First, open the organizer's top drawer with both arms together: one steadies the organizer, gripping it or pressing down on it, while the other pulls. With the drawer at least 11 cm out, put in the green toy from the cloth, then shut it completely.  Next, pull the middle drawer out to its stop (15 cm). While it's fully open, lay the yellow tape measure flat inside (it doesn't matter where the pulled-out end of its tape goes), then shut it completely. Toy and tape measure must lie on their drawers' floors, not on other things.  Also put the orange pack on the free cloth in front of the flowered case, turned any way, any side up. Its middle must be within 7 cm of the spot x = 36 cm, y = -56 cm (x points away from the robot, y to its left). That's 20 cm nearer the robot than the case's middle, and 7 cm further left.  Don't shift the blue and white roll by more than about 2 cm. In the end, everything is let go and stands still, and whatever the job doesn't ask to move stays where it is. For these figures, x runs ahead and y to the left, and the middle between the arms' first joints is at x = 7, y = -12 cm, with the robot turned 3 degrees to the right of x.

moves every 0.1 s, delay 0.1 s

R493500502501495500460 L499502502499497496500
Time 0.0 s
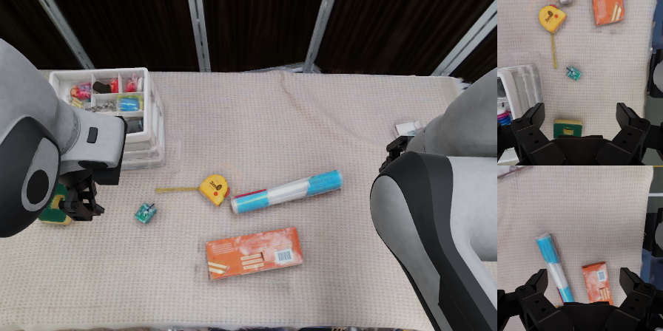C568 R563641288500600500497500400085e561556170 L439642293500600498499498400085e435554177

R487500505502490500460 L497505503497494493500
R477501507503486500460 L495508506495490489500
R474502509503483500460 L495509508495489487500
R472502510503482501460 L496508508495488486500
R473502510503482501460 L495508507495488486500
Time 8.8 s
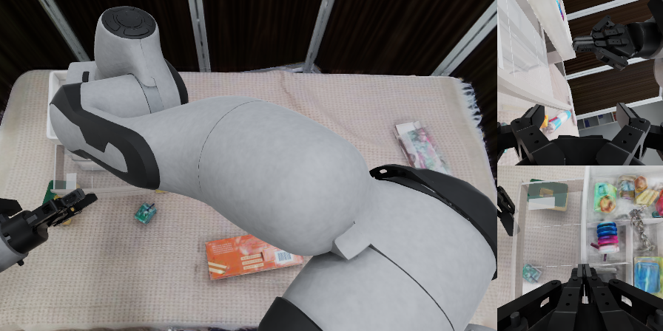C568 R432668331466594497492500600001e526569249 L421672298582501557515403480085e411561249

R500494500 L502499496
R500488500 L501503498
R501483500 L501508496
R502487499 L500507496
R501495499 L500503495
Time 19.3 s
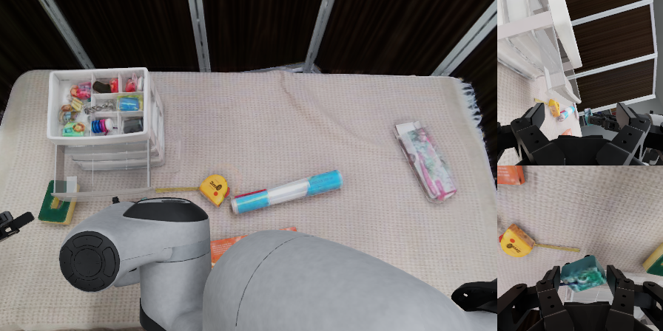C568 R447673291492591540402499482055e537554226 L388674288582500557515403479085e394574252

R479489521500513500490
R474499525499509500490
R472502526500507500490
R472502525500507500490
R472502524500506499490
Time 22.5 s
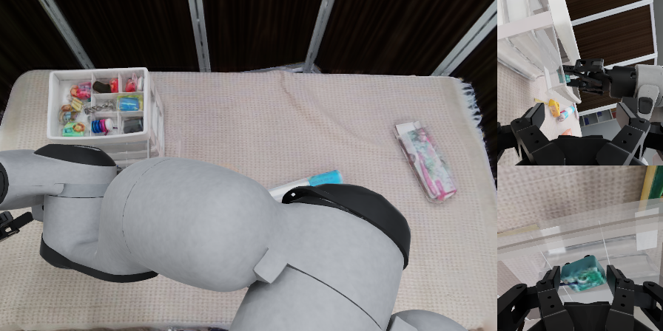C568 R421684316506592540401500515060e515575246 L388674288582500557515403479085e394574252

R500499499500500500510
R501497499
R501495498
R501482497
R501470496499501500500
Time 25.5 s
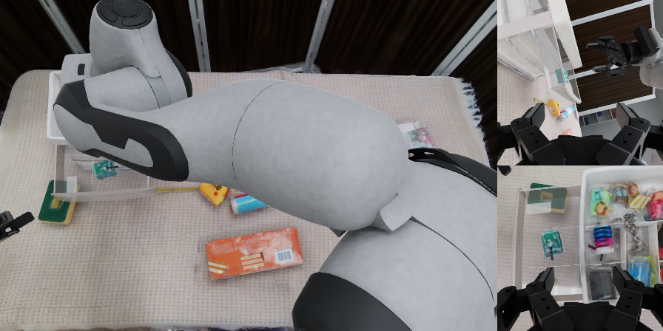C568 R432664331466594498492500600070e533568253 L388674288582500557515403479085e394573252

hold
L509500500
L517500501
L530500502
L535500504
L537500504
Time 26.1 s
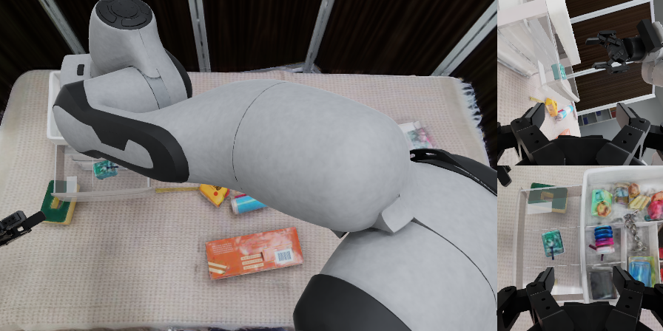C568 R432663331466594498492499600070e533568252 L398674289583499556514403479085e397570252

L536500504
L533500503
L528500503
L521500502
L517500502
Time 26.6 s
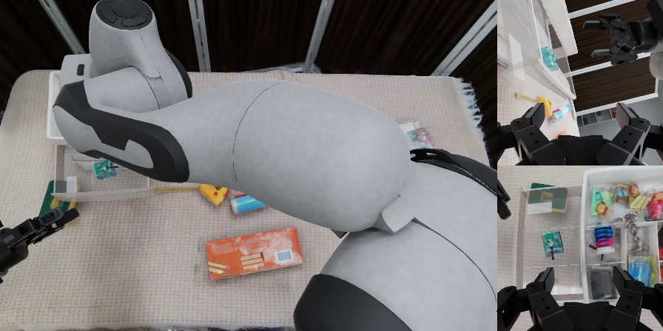C568 R432663331466594498492499600070e533568252 L413674291582499557514403479085e404565250

L515500501
L513500501
L510500501
L508500501
L509500501
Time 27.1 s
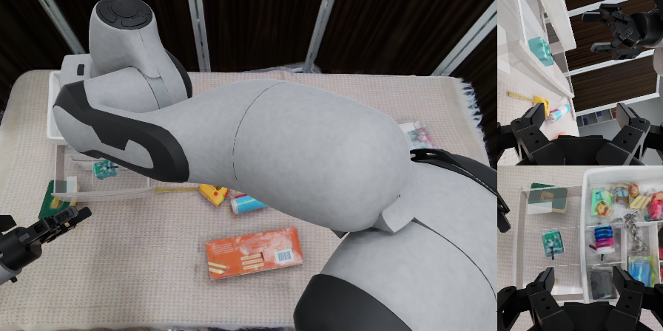C568 R432663331466594498492499600070e533568252 L419674291582500557514403479085e406563248

L508500501
L508500501
L507500501
L505500500
L502500500
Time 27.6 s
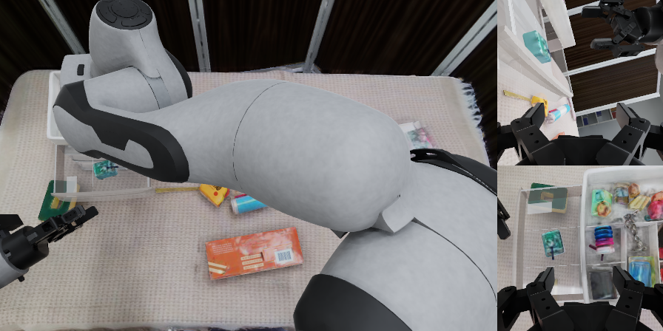C568 R432663331466594498492499600070e533568252 L422674292582500557514403479085e408562248

hold
hold
R500500500500500500460 L499500507
R500500500500500500460 L498501514
R500500500500500500460 L498501519
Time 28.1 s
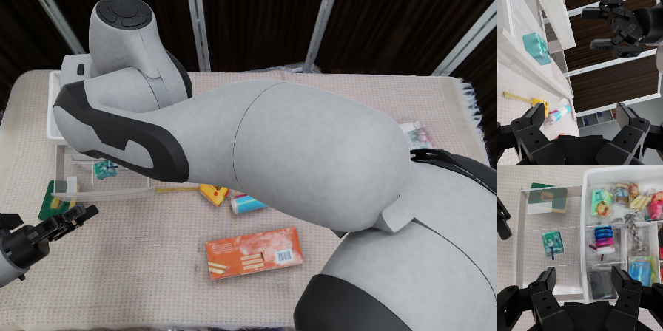C568 R432663331466594498492499600058e533568252 L422674294582500557515403478085e408563248

R500500500500500500460 L498502519
R500500500500500500460 L497502523
R500500500500500500460 L497501529
R500500500500500500469 L496501535
R500500500500500500478 L496501535
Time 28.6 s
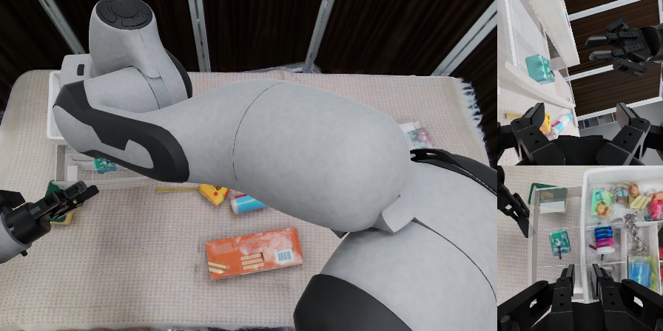C568 R432663331466594498492499600013e533568252 L420673308582500557515403478085e409564252

R500500500500500500487 L495502535
R500500500500500500495 L495502535
L496502532
L497502527
L498502518
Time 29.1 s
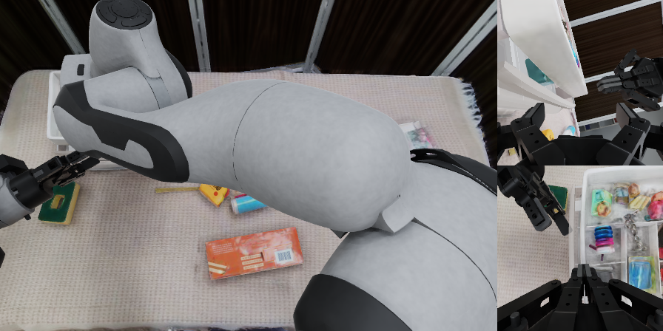C568 R432663331466594498492499600001e533568252 L418674324582500557515403478085e410568257

L498501512
L499501507
L499501505
L500502502
L501502499
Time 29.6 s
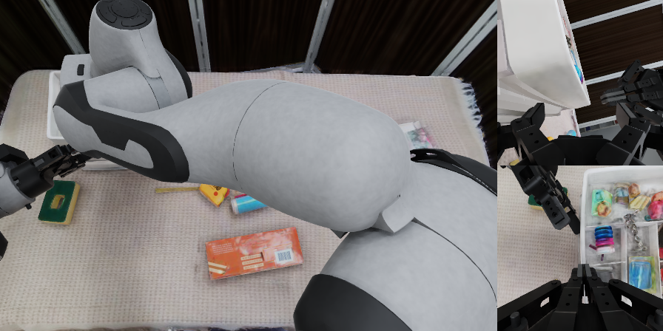C568 R432663331466594498492499600001e533568252 L417674328582500557515403479085e410569259

L502502487
L504502477
L502500480
L501507491
L501515498
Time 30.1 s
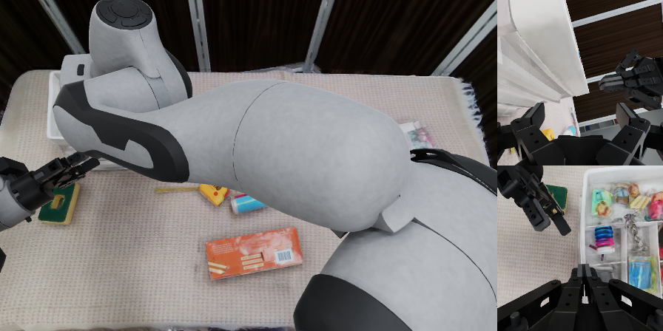C568 R432663331466594498492499600001e533568252 L418675321582500558515403479085e409568257

L502519497
L500513498
L499506499
L500506500
L501507500
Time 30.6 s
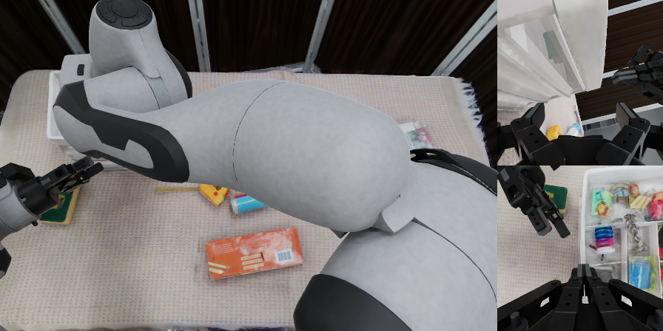C568 R432663331466594498492499600001e533568252 L418681320582500557515403479085e407572262

L500508501
L500507501
L500507501
L500505501
L500502501
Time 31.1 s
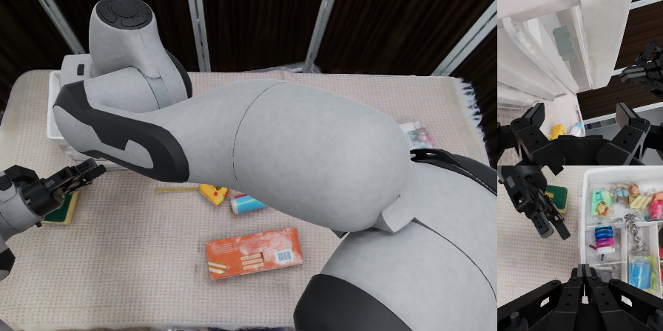C568 R432663331466594498492499600001e533568252 L419685321582500557515403479085e406575263

hold
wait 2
R500505500 L499500507
R499510500 L498500513
R499513501499499500499 L498500517
R498511502 L498501515
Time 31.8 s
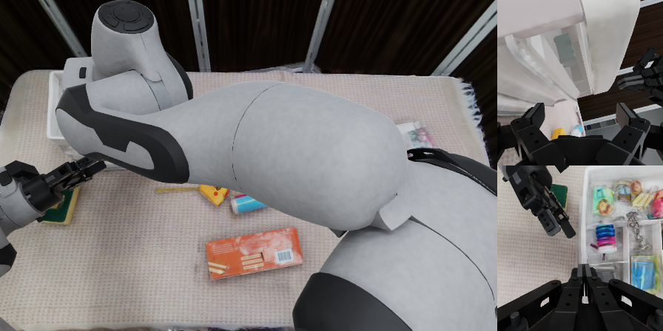C568 R432667331466594497492500600001e533568253 L418684325582500557515403478085e406576264

R499506502 L499500510
R499503501 L500500506
R499503500 L500499502
R499504500 L500498501
R499503500 L500496500
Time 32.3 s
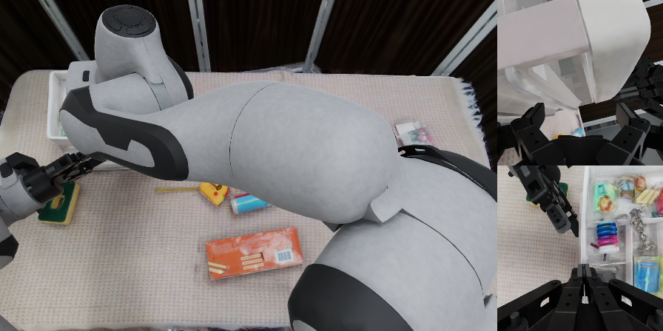C568 R432668331466594497491500600001e532570254 L417684328582500557514403478085e407576265

R499503500 L500495500
R499503500 L501495499
R499503500 L501496499
R499503500 L501496499
R499503500 L501496498
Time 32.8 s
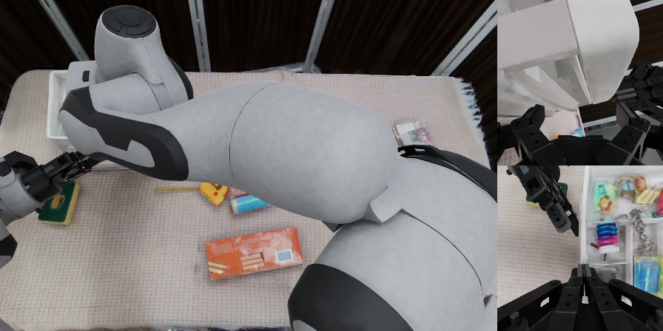C568 R432668331466594497491500600001e532570254 L417683328582500557515403479085e407575264

R499503500 L501496493
R499503500 L502496487
R499503500 L504496475
R499503500 L505496466
R499503500 L505496462
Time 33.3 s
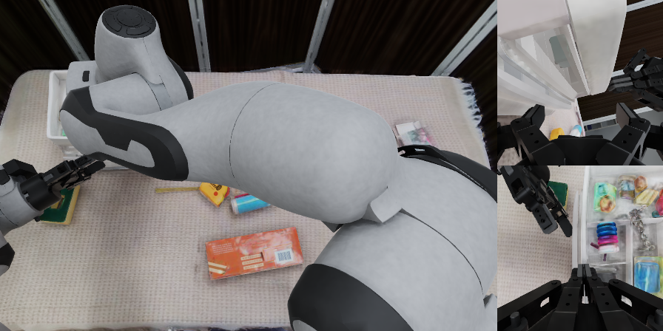C568 R432668331466594497491500600001e532570254 L419683319582501557515403479085e406573261

R499503500 L505496464
R499503500 L505496465
R499503500 L505496465
R499503500 L505496464
R499503500 L505496464
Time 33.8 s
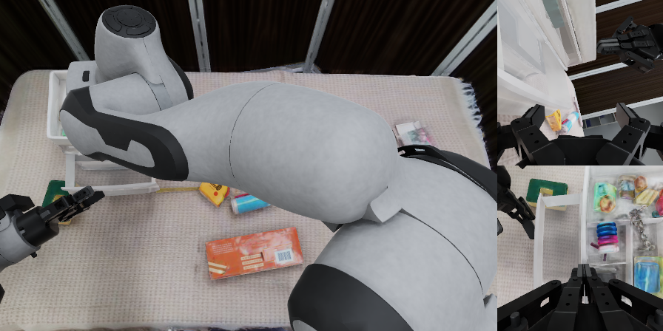C568 R432668331466594497491500600001e532570254 L421683300582501557515403479085e404570256

R499503500 L505496469
R499503500 L504496474
R499503500 L503496486
R499503500 L502496493
R500498501 L502498497
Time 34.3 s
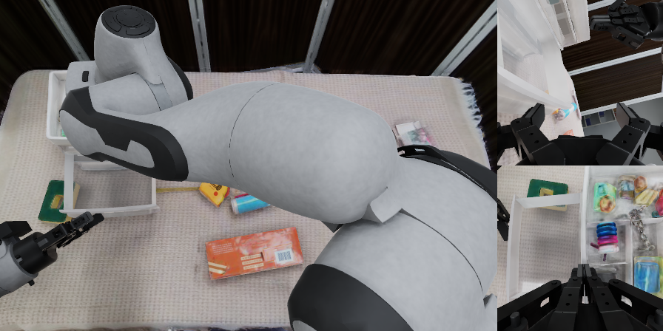C568 R432668331466594497491500600001e532569254 L422683290582501558515403479085e403569254

R500493501 L502500497
R500488501 L502504495
R501484500 L502508493
R501487499 L501507495
R501493500 L500503494
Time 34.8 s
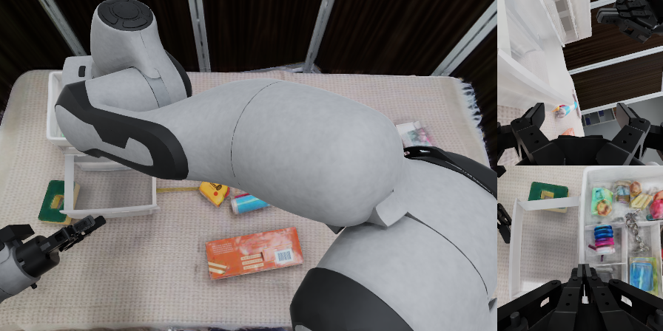C568 R432664331466594497491500600001e533569253 L423685288582500557515403479085e402570255

R500498500 L500500493
R500498500 L501500491
R500497500 L501500491
R500497500 L502500492
R500498500 L501500492
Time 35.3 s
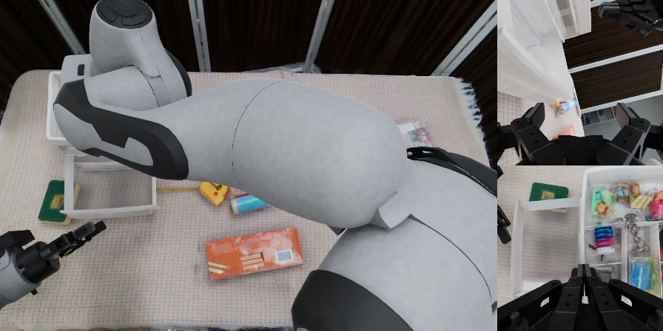C568 R432664331466594497491500600001e533569253 L423685285582500557515403479085e400571255

L501500494
L500500497
hold
hold
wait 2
R509502498500504499540
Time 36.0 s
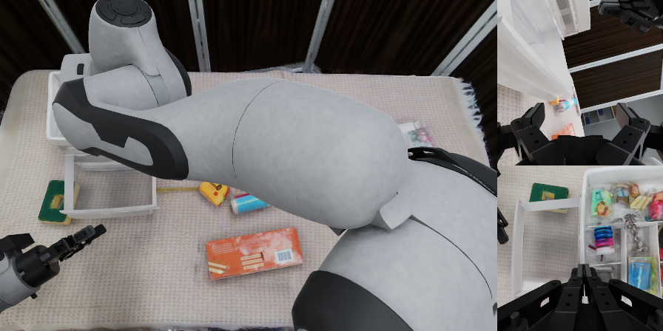C568 R432664331466594497491500600001e533567252 L423685284582500557515403479085e400571254

R517504495499508497540
R527507491499512495540
R530508489499514494540
R533510489499514493540
R532511489499514493540
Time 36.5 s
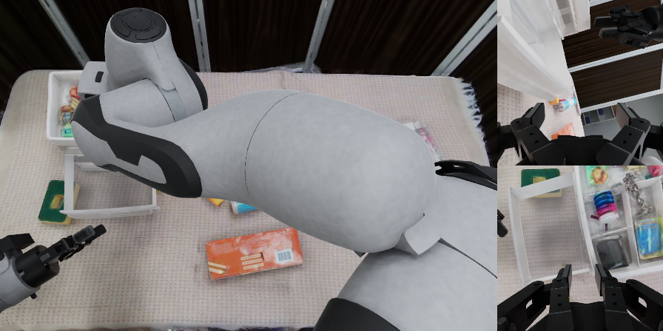C568 R445667327474597500514504599037e536563247 L423685284582500557515403479085e400571254

R531513491499514494540
R530515490499514494539
R530517490499514494531
R529517491499513494522
R527519491499512495514
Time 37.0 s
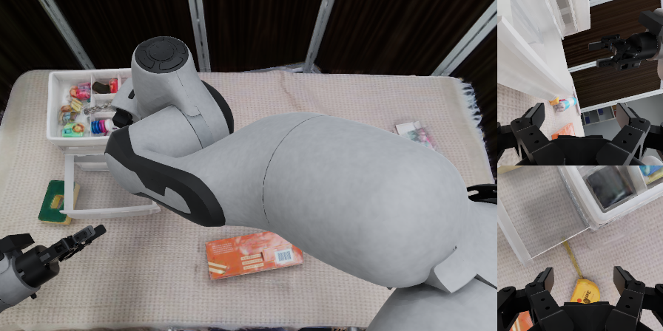C568 R461675322486599501540505592079e538559241 L423685284582500557515403479085e400571254

R526521492499512495506
R525523492500511495500
R524523493500510495500
R521522494500509496500
R516520496500507497500
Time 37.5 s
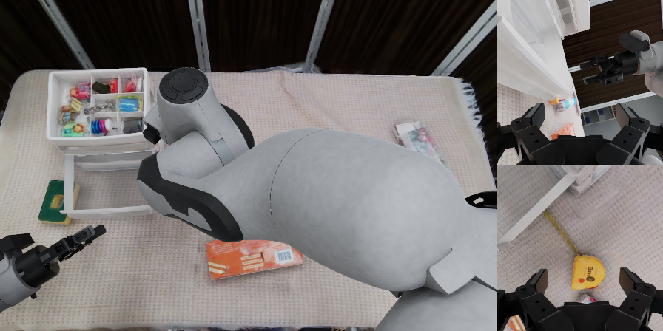C568 R474686318494600501557503582085e539558241 L423685284582500557515403479085e400571254

R511517497500506497500
R506510498500503498500
R505507499500502499500
R506508499500503499500
R507510499500503499500
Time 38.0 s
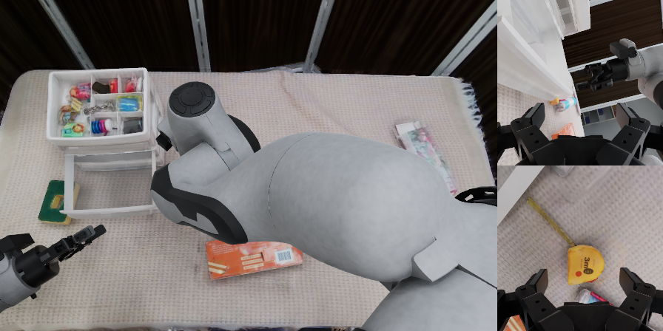C568 R479693316498600500565501576085e538559242 L423685284582500557515403479085e400571254

R504508500500502499500
R503506500500502499500
R504506499
R504506499500501499500
R503505500501502499500
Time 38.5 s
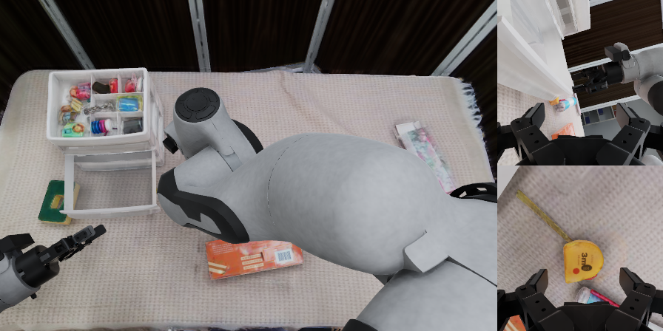C568 R482696315499600499567501574085e538560243 L423685284582500557515403479085e400571254

R502505501
R501503500
R501502500
hold
hold
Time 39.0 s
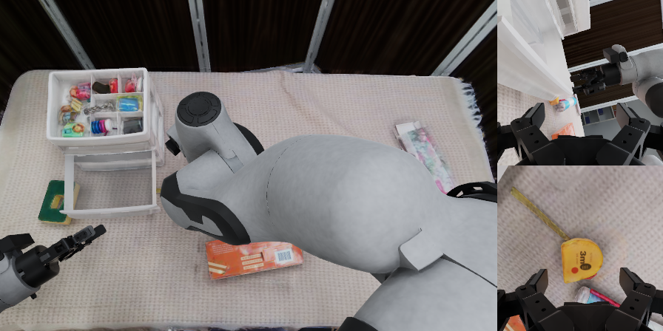C568 R482697315500600500568500573085e537561244 L423685284582500557515403479085e400571254

R500509502
R499518502
R498525502
R498523503500501500500
R498517503
R499513502
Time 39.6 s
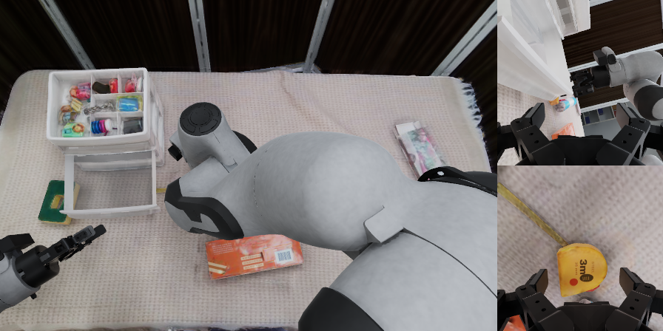C568 R482707315500600500569500573085e534565248 L423685284582500557515403479085e400571254

R499511501
R499510501
R499509501
R499508501
R500507501
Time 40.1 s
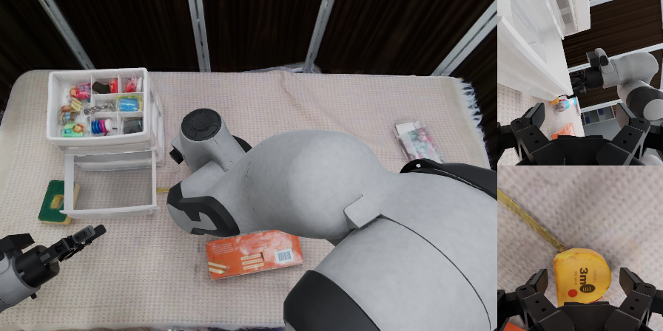C568 R482712315500600500569500573085e532567251 L423685284582500557515403479085e400571254

R500507501
R500507501
R499504501
hold
hold
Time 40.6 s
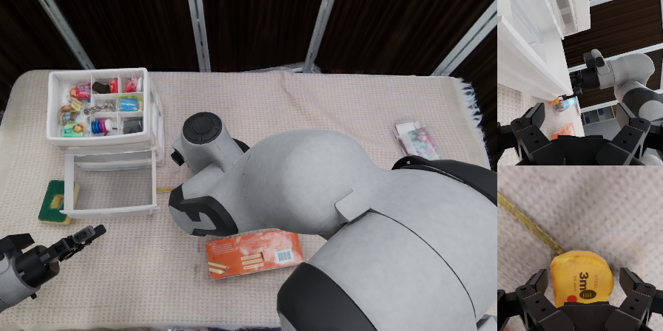C568 R482714316500600500569500573085e531569252 L423685284582500557515403479085e400571254

hold
hold
R500500500500500500460
R500500500500500500460
R500500500500500500460
R500499500500500500460
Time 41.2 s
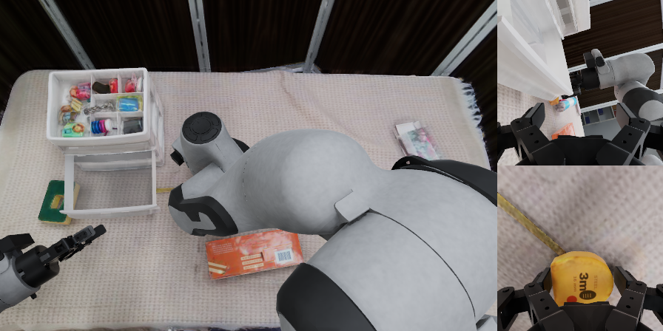C568 R482714316500600500569500573065e531569252 L423685284582500557515403479085e400571254

R500499500500500500460
R500499500500500500460
R500497500500500500460
R500495500
R499483499500501500490
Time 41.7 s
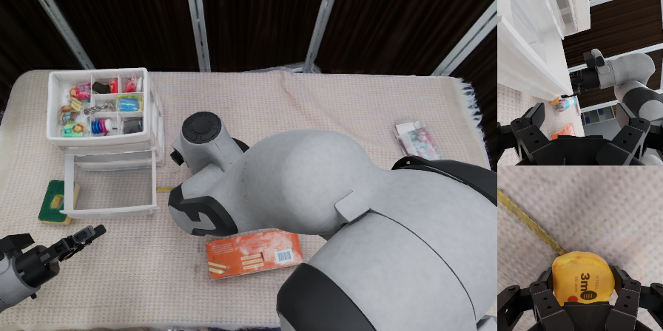C568 R482713316500600500569500573065e532567251 L423685284582500557515403479085e400571254

R497473499
R483461497500507500490
R470457495499513500490
R461456493499513500490
R464458495499514500490
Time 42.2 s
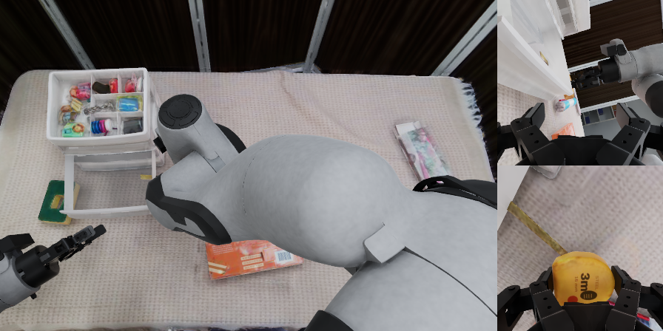C568 R470694314500600500579500561065e533563244 L423685284582500557515403479085e400571254

R469469498500512500490
R470479498500509499490
R469489497499509499490
R467492499499509500490
R466497500499507500490
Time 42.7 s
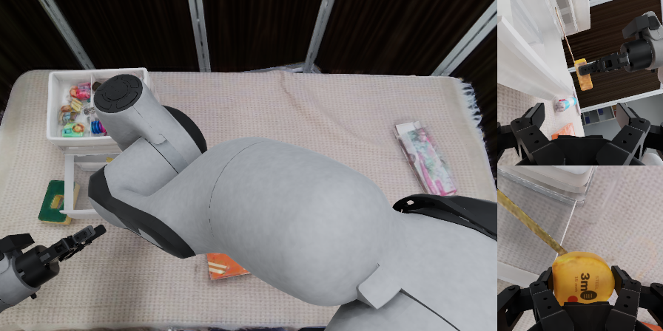C568 R453683313500600500590500544065e528563241 L423685284582500557515403479085e400571254

R466501499499507500490
R464504499499507500490
R464503499499506500490
R466506499499506500490
R469508498499506500490
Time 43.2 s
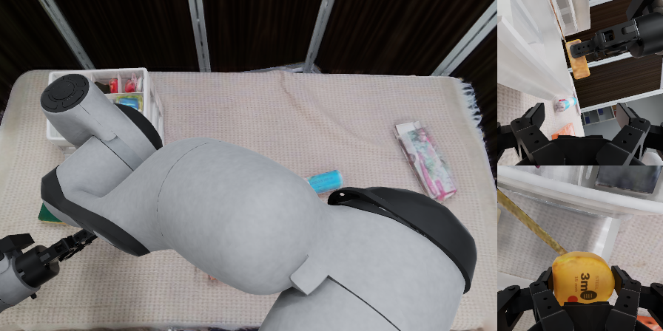C568 R435685312501600498595500533065e519570244 L423685284582500557515403479085e400571254

R481507499499503500490
R491510499500501500490
R497513498
R496517497
R496513498501500501490
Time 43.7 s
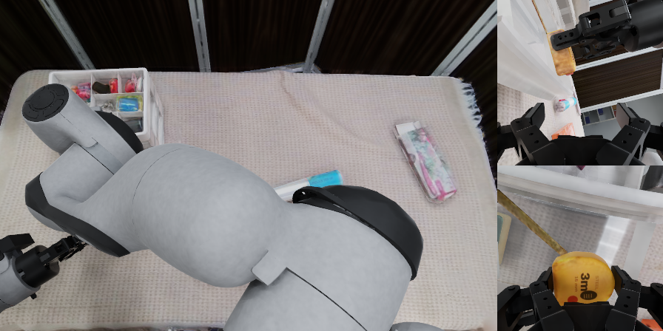C568 R429692310501600498595500530065e514576246 L423685284582500557515403479085e400571254

R498507500
R500506499
R500508499
R500508500501499500490
R500507500
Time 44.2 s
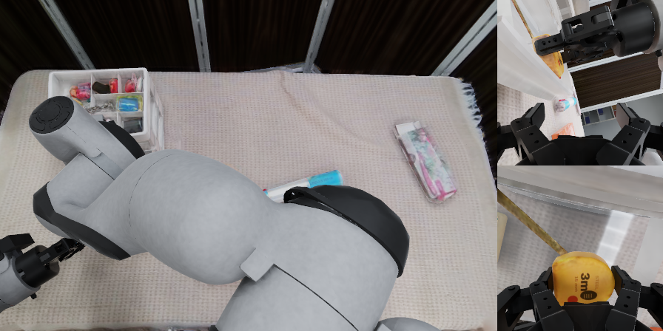C568 R429696310501600499595500530065e513577247 L423685284582500557515403479085e400571254

R500504499e502501504
R499503500e503501504
R500503501
R499502500
hold
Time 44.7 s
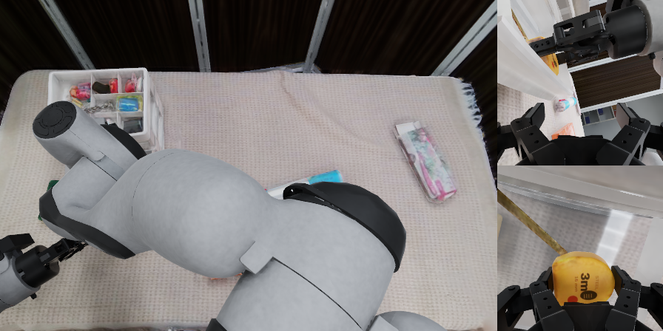C568 R429698310501600500595499530065e513578248 L423685284582500557515403479085e400571254

hold
hold
hold
R500499500500500500514
R500499500500500500508
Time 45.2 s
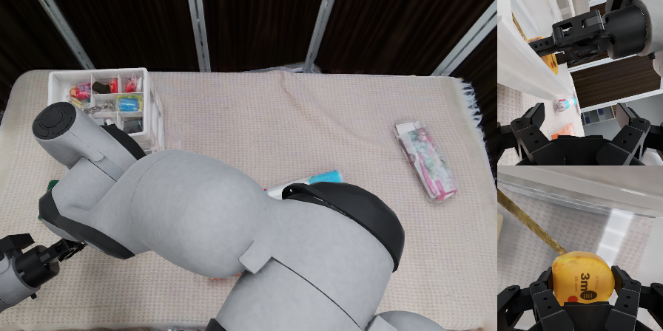C568 R429698310501600500595499530065e513578248 L423685284582500557515403479085e400571254

R500499500500500500508
R500499500
R501498500
R500496500
R500481500
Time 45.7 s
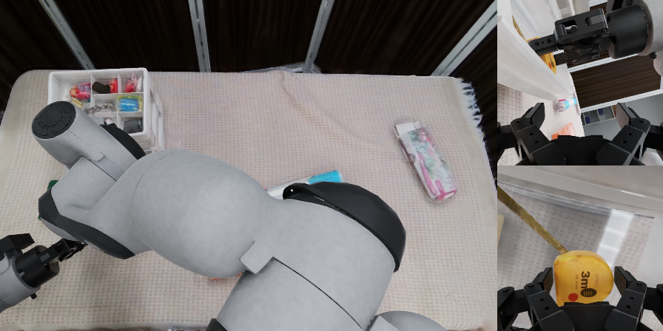C568 R429697310501600500595499530073e514577247 L423685284582500557515403479085e400571254

R500468500
R505456495
R509454490
R510471489
R507486492
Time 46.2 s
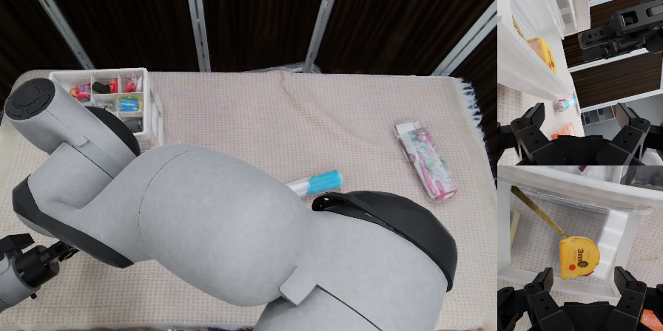C568 R432677307501600500595499530073e519570243 L423685284582500557515403479085e400571254

R503500496
hold
hold
hold
hold
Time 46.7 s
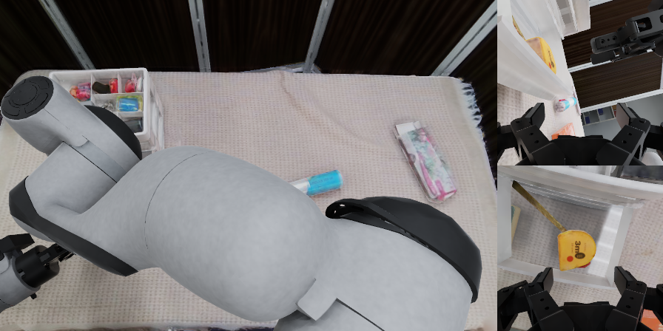C568 R432677306501600500595499530073e521567241 L423685284582500557515403479085e400571254

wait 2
R507503496499501500507
R514505491498501499507
R523508485497502497505
R526508482496502497500
R528509480496502496500
R529508481496502497500
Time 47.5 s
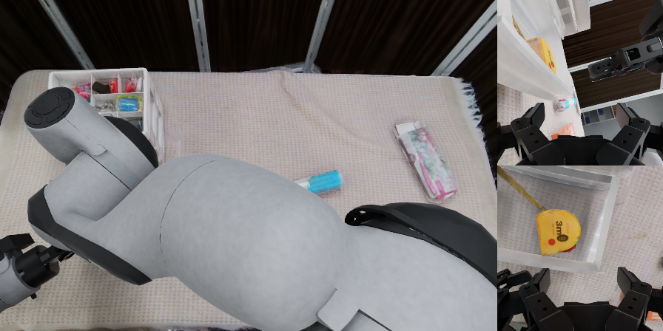C568 R444681299506600493596496527080e525563238 L423685284582500557515403479085e400571255

R528509481496503497500 L500500502500501500500
R528509481496503497500 L500500504
R528509482496502496500 L498500514
R527509481496502496500 L497500521
R528508481496502497500 L497500524
